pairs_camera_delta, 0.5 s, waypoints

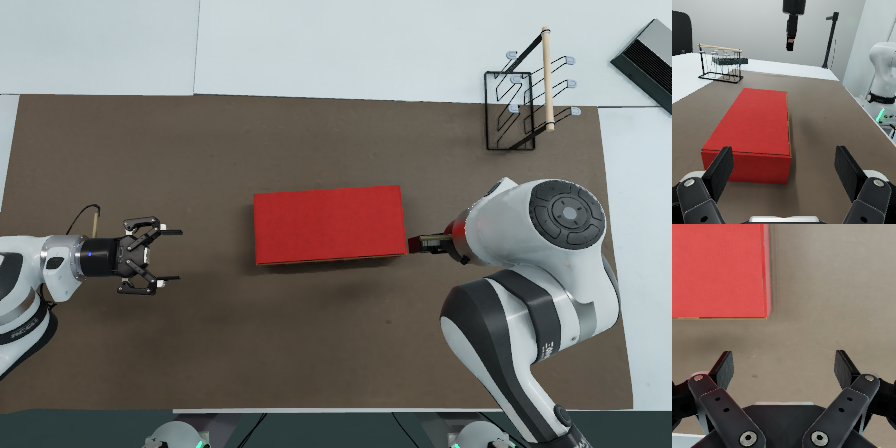R 203 43 656, -4 14 99, 100 -5 5, 88. L -307 61 671, 98 -2 21, 7 97 -24, 88. Camera 882, 2 -15 -99

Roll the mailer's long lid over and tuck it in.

R: position x=+17 y=+14 z=-12 rotation rx=-0.2 ry=+1.2 rz=-0.4 | L: position x=+2 y=-1 z=-1 rotation rx=+0.1 ry=+0.7 rz=-0.3
